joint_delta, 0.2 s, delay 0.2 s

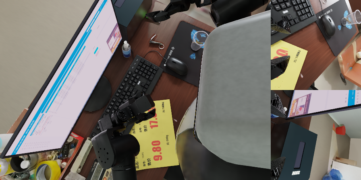R joints 18 -6 -27 -154 18 70 59, 380 -331 252, 79 22 -57, 26 -96 0, 92. L joints -8 33 -47 -120 -25 20 -80, 194 -30 85, -33 -56 -76, -84 55 -4, 56. Camera 201 90 889, 9 -17 -98, -88 -48 0

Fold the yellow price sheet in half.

L370420397662499355409490
